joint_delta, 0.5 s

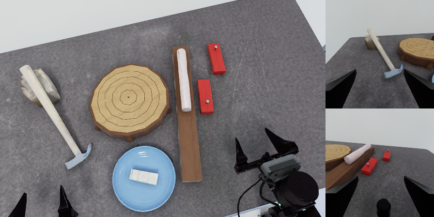R joints -1 1 1 -12 -1 -4, 235 -302 122, 98 0 -21, 1 -100 7, 90. L joints -3 14 6 -5 2 2, 249 284 136, 97 -8 -25, -8 -100 -3, 90. Camera 135 -6 752, 38 -11 -92, -29 -96 -1

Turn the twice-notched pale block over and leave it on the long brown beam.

L420698636399587743491
